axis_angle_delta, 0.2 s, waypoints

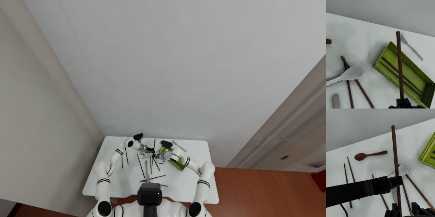R 408 12 222, 31 46 -83, -2 -87 -49, 28. L 463 30 204, 19 -50 -85, -6 -87 50, 5. Camera -73 -64 1306, 70 1 -72, 1 -100 0

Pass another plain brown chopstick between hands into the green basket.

right position: -0.2 0.6 0.5; rotation: 0.68 0.03 -0.73 1.3; gripper: 2.8
left gripper: 0.0
